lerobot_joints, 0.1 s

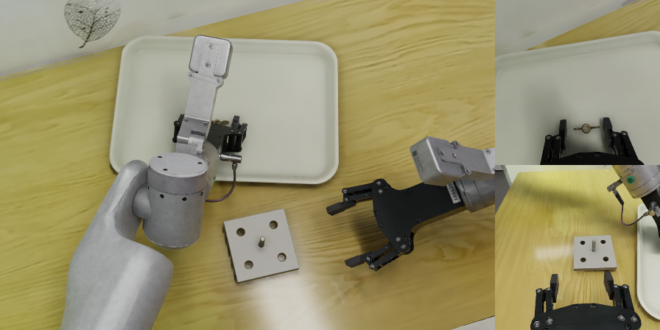R joints 13 57 -45 -85 34 -16 59, 318 -136 74, 3 91 -41, 100 -3 0, 60. L joints -26 7 47 -74 -36 41 18, 531 -30 21, 63 -32 -71, -46 -89 0, 47. Camera 120 55 885, 36 -12 -92, -30 -95 0
{"right_j1.pos": 13.2, "right_j2.pos": 56.6, "right_j3.pos": -44.7, "right_j4.pos": -85.0, "right_j5.pos": 33.5, "right_j6.pos": -16.4, "right_j7.pos": 59.4, "right_grip.pos": 85, "left_j1.pos": -25.9, "left_j2.pos": 7.3, "left_j3.pos": 46.5, "left_j4.pos": -74.3, "left_j5.pos": -36.1, "left_j6.pos": 41.4, "left_j7.pos": 18.1, "left_grip.pos": 67}

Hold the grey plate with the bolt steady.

{"right_j1.pos": 13.2, "right_j2.pos": 56.6, "right_j3.pos": -44.7, "right_j4.pos": -85.0, "right_j5.pos": 33.5, "right_j6.pos": -16.4, "right_j7.pos": 59.4, "right_grip.pos": 85, "left_j1.pos": -25.8, "left_j2.pos": 7.5, "left_j3.pos": 46.0, "left_j4.pos": -76.2, "left_j5.pos": -36.5, "left_j6.pos": 43.1, "left_j7.pos": 18.7, "left_grip.pos": 68}
